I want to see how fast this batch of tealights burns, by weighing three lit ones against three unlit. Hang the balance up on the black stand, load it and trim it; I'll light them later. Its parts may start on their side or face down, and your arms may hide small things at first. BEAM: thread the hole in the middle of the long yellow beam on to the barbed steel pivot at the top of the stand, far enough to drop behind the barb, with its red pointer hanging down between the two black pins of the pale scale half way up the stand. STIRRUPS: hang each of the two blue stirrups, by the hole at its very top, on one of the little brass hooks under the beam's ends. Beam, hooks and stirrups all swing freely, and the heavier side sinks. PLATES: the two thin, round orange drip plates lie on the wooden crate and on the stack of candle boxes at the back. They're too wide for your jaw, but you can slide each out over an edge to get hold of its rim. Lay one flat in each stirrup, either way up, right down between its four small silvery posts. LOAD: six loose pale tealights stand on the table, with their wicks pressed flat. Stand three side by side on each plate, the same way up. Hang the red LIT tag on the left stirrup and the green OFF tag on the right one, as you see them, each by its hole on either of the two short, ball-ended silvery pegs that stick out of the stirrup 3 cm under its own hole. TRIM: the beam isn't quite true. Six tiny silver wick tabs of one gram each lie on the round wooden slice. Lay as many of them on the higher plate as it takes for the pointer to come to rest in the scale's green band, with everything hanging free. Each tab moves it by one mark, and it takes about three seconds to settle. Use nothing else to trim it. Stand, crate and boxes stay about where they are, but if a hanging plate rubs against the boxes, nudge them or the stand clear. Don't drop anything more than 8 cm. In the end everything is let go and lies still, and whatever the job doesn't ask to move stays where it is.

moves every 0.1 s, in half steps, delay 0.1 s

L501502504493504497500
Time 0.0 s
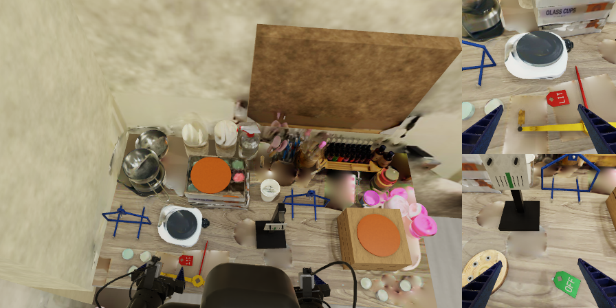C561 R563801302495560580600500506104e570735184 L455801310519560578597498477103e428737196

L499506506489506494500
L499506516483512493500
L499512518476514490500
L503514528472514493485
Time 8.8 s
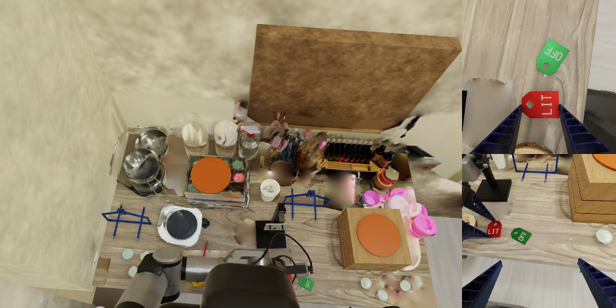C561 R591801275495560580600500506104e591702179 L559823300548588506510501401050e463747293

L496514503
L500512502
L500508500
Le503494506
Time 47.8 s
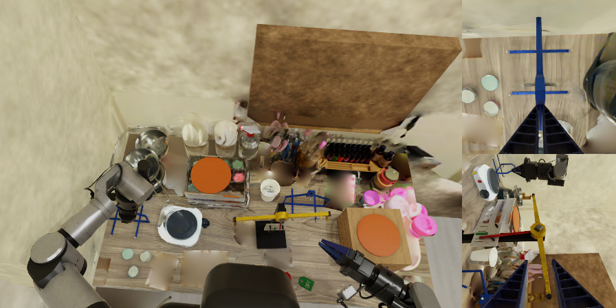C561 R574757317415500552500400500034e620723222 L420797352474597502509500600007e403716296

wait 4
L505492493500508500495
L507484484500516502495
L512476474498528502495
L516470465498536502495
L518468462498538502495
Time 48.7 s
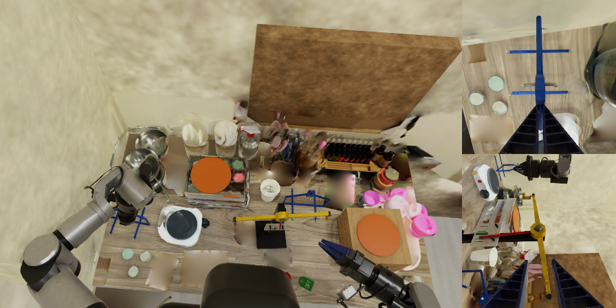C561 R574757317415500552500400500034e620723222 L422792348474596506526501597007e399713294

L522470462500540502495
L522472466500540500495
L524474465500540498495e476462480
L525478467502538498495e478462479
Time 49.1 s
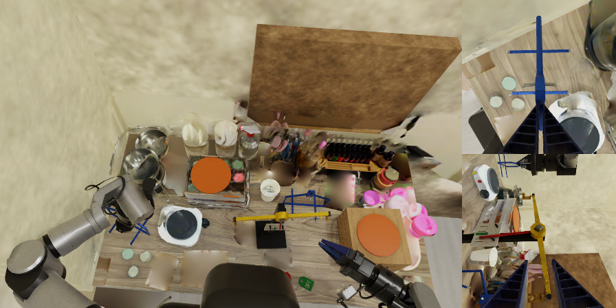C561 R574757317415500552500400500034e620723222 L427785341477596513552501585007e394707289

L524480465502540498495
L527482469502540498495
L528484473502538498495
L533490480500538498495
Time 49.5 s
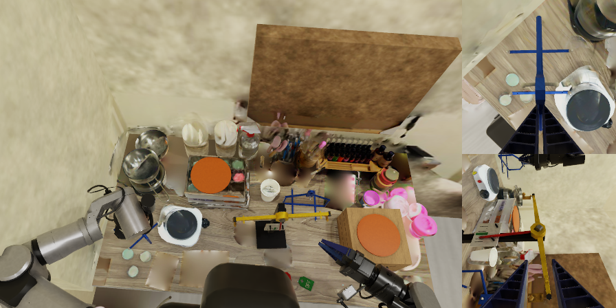C561 R574757317415500552500400500034e620723222 L432781335483596521574499567007e391702286

L536492484498538498495
L540496487498540498495
L541498493498540500495
L544500494498538500495
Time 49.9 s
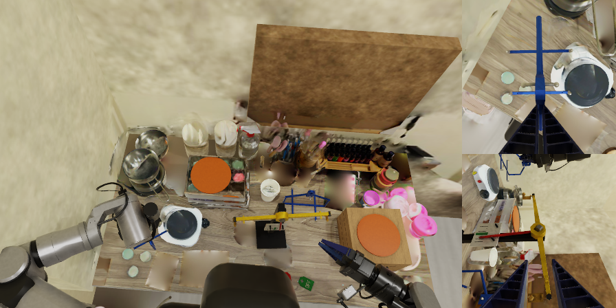C561 R574757317415500552500400500034e620723222 L439780332489597523590500543007e391701286

L544502496498538500495
L542502497498538500495
L542502497498538498495
L542502497498538498495
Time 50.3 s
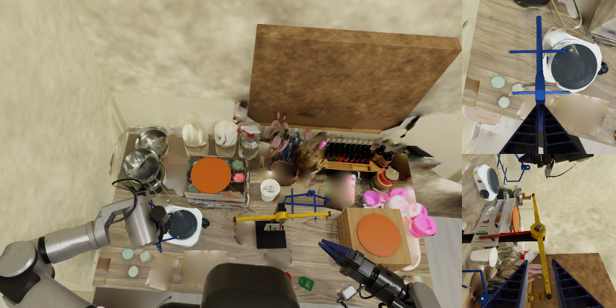C561 R574757317415500552500400500034e620723222 L448780332496597524599500517007e393703289

L544502494498538498495e512522512
L544502494500540498495e512524512
L542504495500538498495
L542504495500538498495
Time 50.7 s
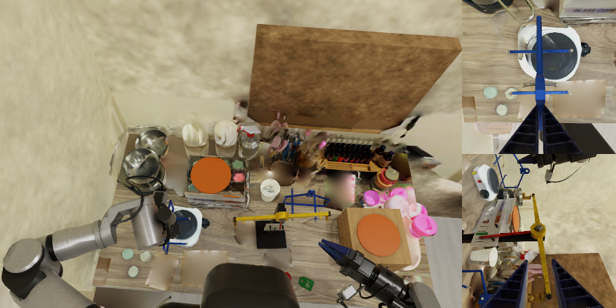C561 R574757317415500552500400500034e620723222 L456780330503597523599500488007e396706291

L544502496500538498495
L542502495500538498495
L542502495500538498495
L540502495502538498495
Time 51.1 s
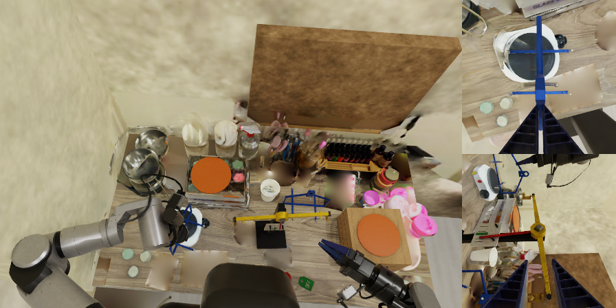C561 R574757317415500552500400500034e620723222 L465781329511597521592499460007e398708294

L540500495502538498495
L539500493500536498495
L541500493500538498495
L539500493502538498495
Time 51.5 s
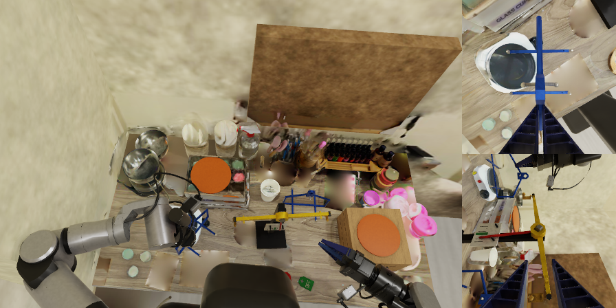C561 R574757317415500552500400500034e620723222 L473781328517597517577498436007e402710297

L539500493502536498495
L541500493502538500495e525518516
L541500493502538500495e527520518
L543500492500538500495
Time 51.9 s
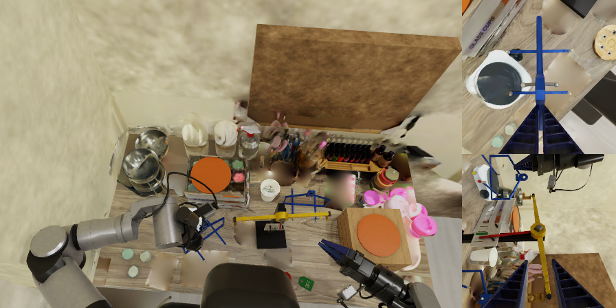C561 R574757317415500552500400500034e620723222 L481781326522597513555498417007e406712301

L541498493500538500495
L547498492500538500495
L549500491500536500495
L553500491500536500495
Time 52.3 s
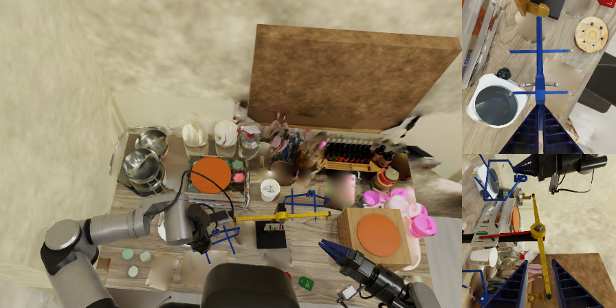C561 R574757317415500552500400500034e620723222 L491780324525597507530499405007e413714305

L552498493500532500495
L538498495502522500495
L529500503502518500495
L528502507500516500495
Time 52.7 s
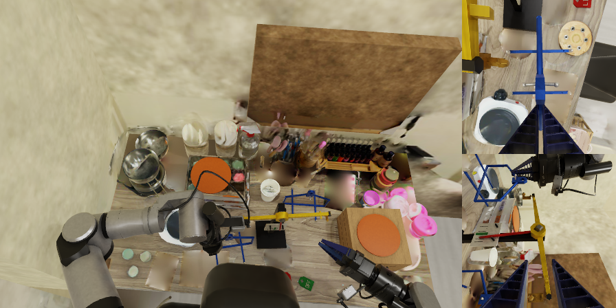C561 R574757317415500552500400500034e620723222 L499780323526597503511500401007e420714309

L528500507500514500495
L517500505500510500495
L508500509
L502502512
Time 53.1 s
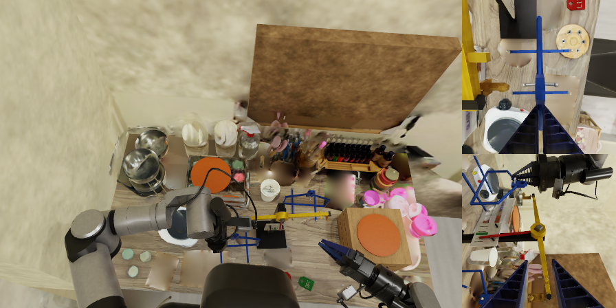C561 R574757317415500552500400500034e620723222 L503779325526597501504500400007e424714310

L502502512
L502500512
L502500512
L502500514
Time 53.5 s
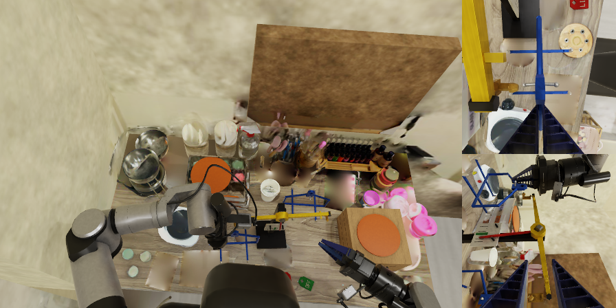C561 R574757317415500552500400500034e620723222 L502780327526597501504500400007e425714311

L503500508
L505500503
L504500499
hold
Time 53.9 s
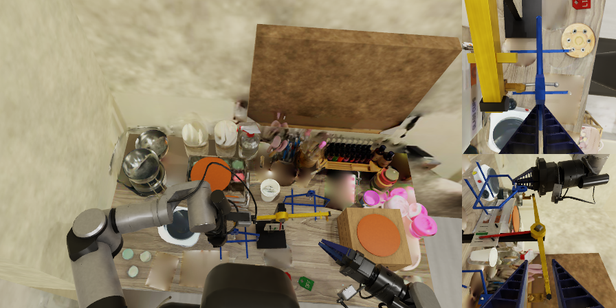C561 R574757317415500552500400500034e620723222 L503780328526597501504499400007e425714311

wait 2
L503500508
L504500513
L503498518
L501498518
L499500518
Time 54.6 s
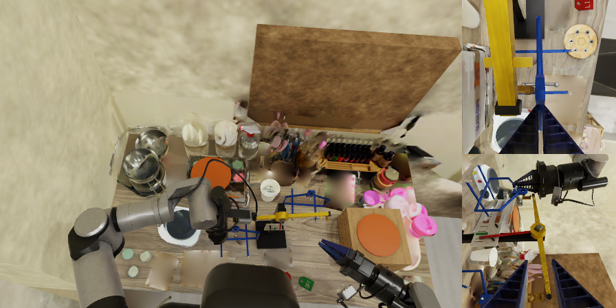C561 R574757317415500552500400500034e620723222 L503779331526597501504499400007e426714311

L501500518
L501500516
L501500516
L500500510
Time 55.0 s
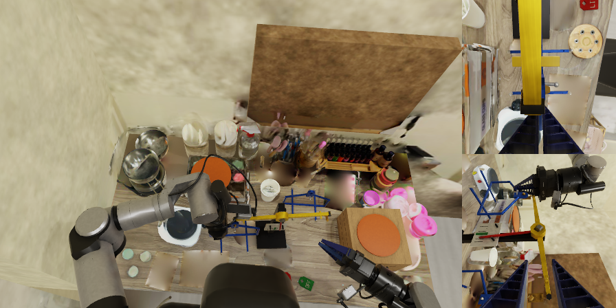C561 R574757317415500552500400500034e620723222 L503780335526597501504499400007e427714312

L503504504
L502510500
L500514500
L498516498
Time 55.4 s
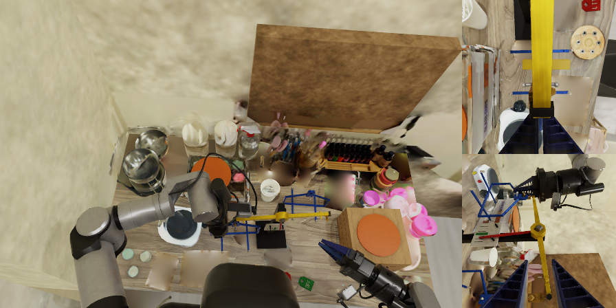C561 R574757317415500552500400500034e620723222 L503781335526597501504500400007e427714312

L500510498
L500506498
hold
hold
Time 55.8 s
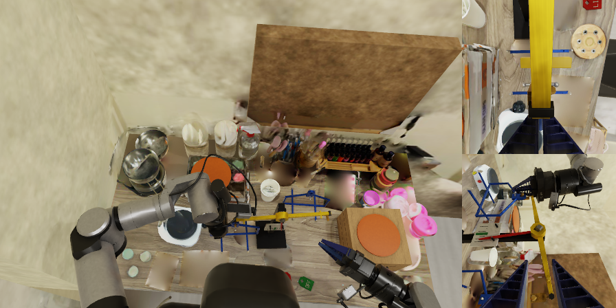C561 R574757317415500552500400500034e620723222 L503782335526597501504500400007e427715311

hold
hold
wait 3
R501504504495502505500 L500500500502500500531
R501506506490502512500 L500498500502500500531
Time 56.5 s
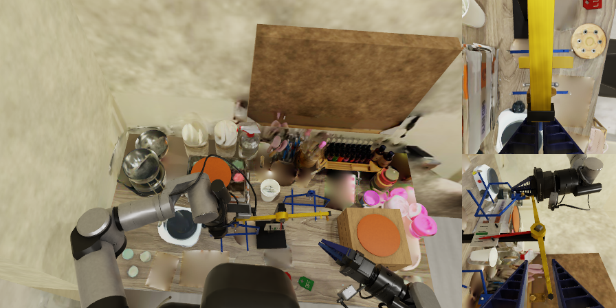C561 R574757317415500552501400501034e619723222 L503782335526597501504500400013e427715311

R500510510483504521500 L500500498500500500523
R500512512480506528500 L498500500500498500505
R500516514479508530500 L494480499
R501516516479508530500 L488462500
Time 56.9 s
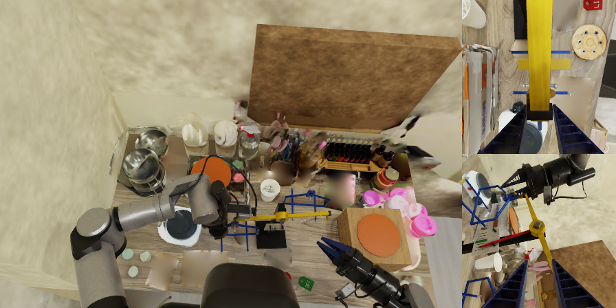C561 R574759319418492556519403514034e618727223 L503781335526597501505500400035e426714311

R499516516479508530500 L484442503
R499518516479508530500 L480436501
R501518516481508530500 L472434503
R501518518482506527500 L464436504
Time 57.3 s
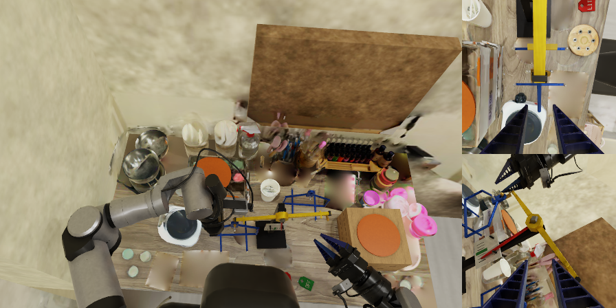C561 R574762322424483562541413526034e615732224 L498769335526596501505500400035e423709311

R500512512487504519500 L472454505
R500512512485504521500 L478464504
R501516516480506528500 L478466500
R499520520479508530500 L484476503
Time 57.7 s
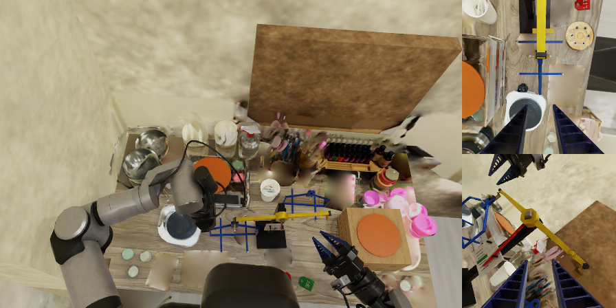C561 R574765325429478567556425534034e613736225 L493761336526596501505500400035e419704310

R499520520479508530500 L496492501
R499520520479506530500
R499520520479506530500
R501520520479506530500 Le498484500
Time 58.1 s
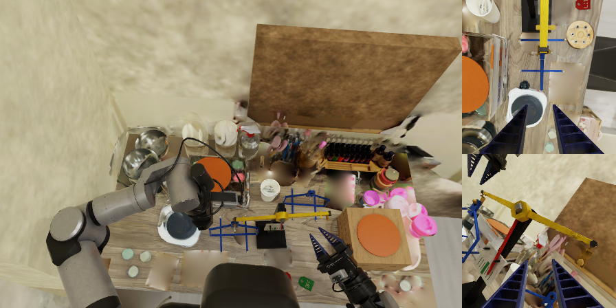C561 R574768329438474574573445541034e610740226 L492760336526596502505500400035e418703310

R499520520479506530500 Le498482500
R502520522479506528500
R499520520477506530500
R498518523477506530500
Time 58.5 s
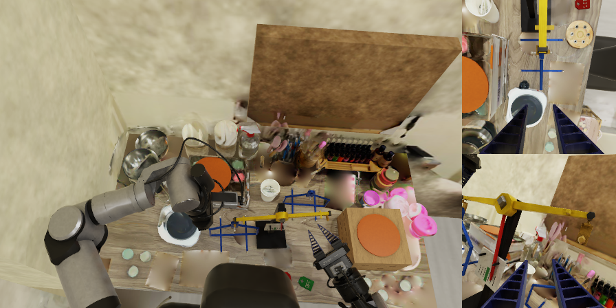C561 R575773334448474581584469544034e607742226 L492760336526596502505500400035e418701310

R496518523479504530500
R498518523481506530500
R500522524479506530500
R498524525479506532500
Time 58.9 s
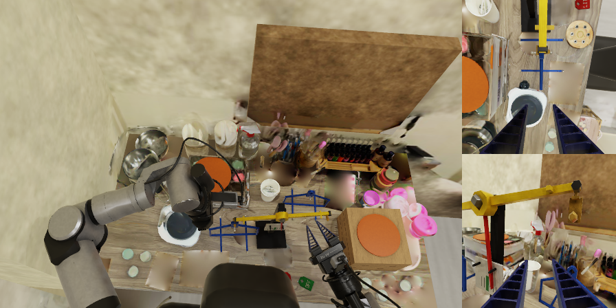C561 R575777338457477587590496543034e605744227 L492760336526596502505500400035e418701310

R499522527481508532500
R497524529481508532500
R499522529481506530500
R499524529481506530500
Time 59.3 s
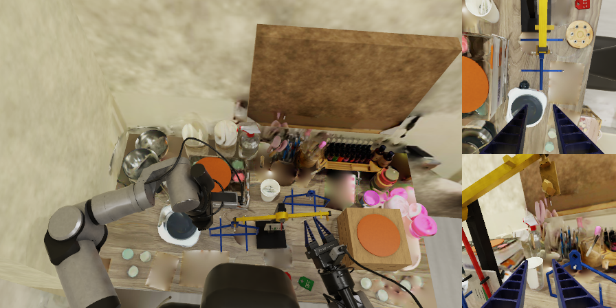C561 R575782344467481592590522537034e603747228 L492760336526596502505500400035e418701310

R499524529481508532500 Le500488500
R497526529481508532500 Le500488500
R497526529481508532500
R497526529481508532500
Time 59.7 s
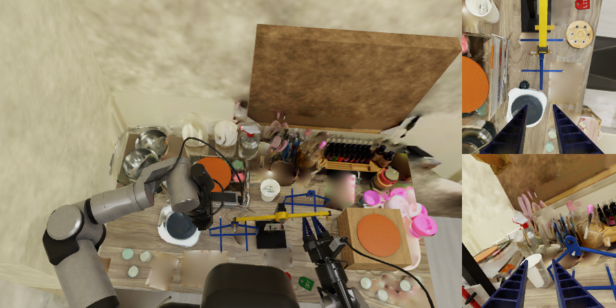C561 R575788350476488596584547526034e600749230 L492760336526596502505500400035e417700310

R497526529481506532500
R497524529481506530500
R499526531481508530500
R497526531483508531500
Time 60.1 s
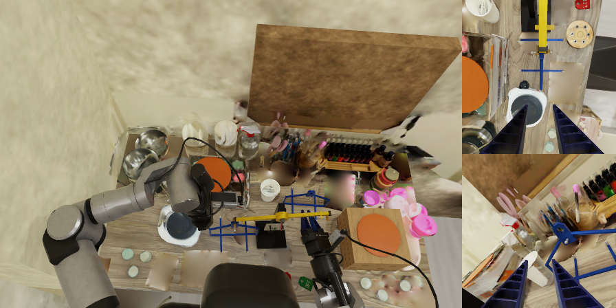C561 R575794356483498599572568514034e598751233 L492760336526596502505500400035e417700310

R499524529484506527500
R501520518489504518500
R498516514490504514500
R496518513490504514500
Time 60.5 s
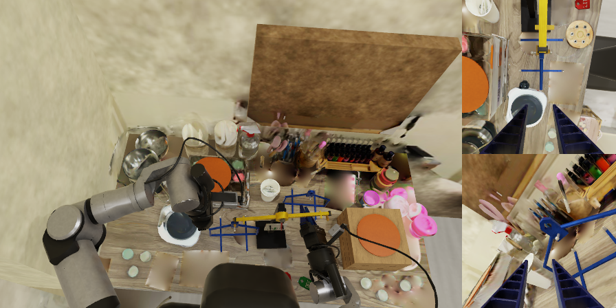C561 R575798360487505599561579504034e597753236 L492760336526596502505500400035e417700310

R498512513492504514500
R500510512494502511500
R502508510493502509500
R499510508493502509500
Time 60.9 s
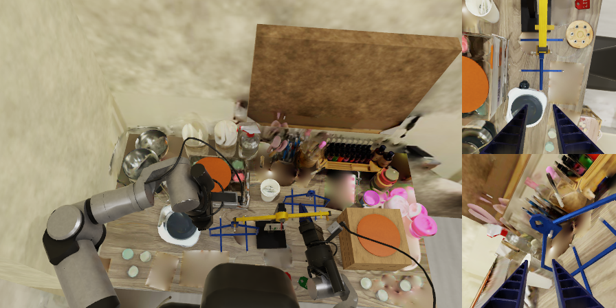C561 R575800362488509599554584499034e596753238 L492760336526596502505500400035e417700310

R499508508495502509500
R498508511495502509500
R499508504497502505500
hold
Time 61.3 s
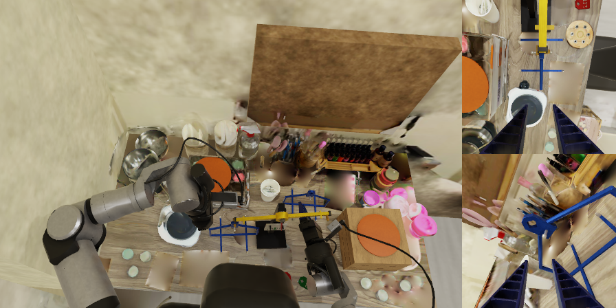C561 R574801364489511599550587496034e595754239 L492760336526596502505500400035e417700310

hold
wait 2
R499504516
R498506535
R495504543
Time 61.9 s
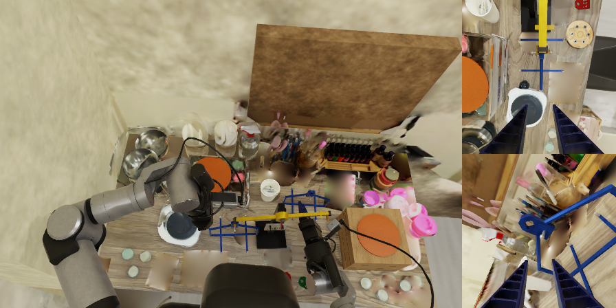C561 R575802367490511599550587496034e594754242 L492760336526596502505500400035e417700310

R495504541498500500500
R495502529
R496500521
R498502511500500500466
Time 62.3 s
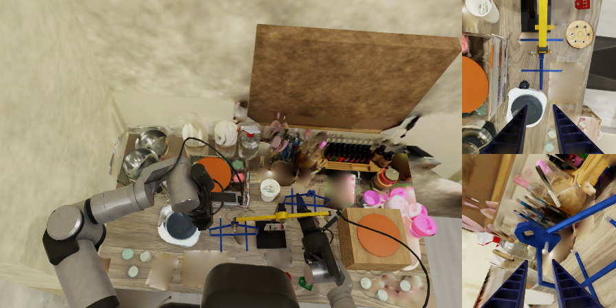C561 R574802373490512599550587495034e593755248 L492760336526596502505500400035e417700310

R497500505500498500466
R498500500500498500480
R502502500500500500494
R502486500500500500494
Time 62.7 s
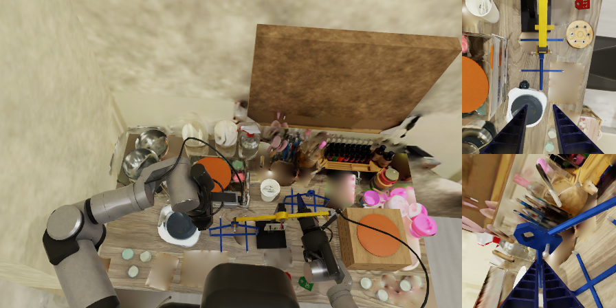C561 R574802374489511599550587495007e593754248 L492760336526596502505500400035e417700310

R500470500500500500494
R500458502
R501456504
R500474502
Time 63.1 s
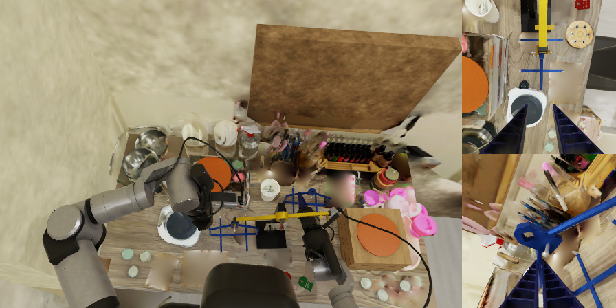C561 R574797373489512599550586495007e593754246 L492760336526596502505500400035e417700310

R498488500
R498496500
R498496502
R498496502
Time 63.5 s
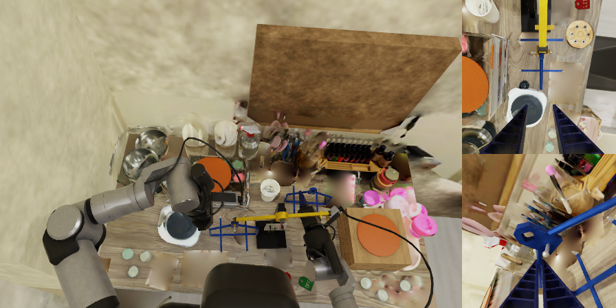C561 R574795373489512599550586495007e594754243 L492760336526596502505500400035e417700310

R498496500
R498496500
R498496502
R498496502
R498496502
R498496502
R498496502
R498496502
R501488482
R502482463500498502494
R505478444
R505472436500496502494
R503474437
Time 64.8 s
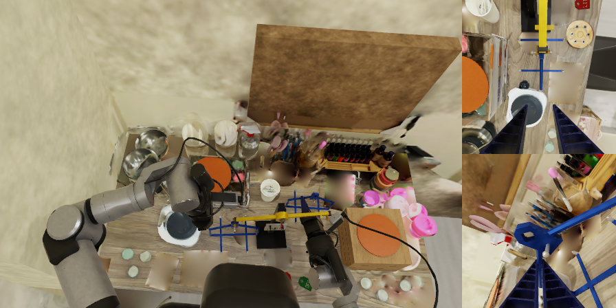C561 R574791363488512599549587496007e596753234 L492760336526596502505500400035e417700310

R503474437
R499474433
R500474433
R499472435500498498494
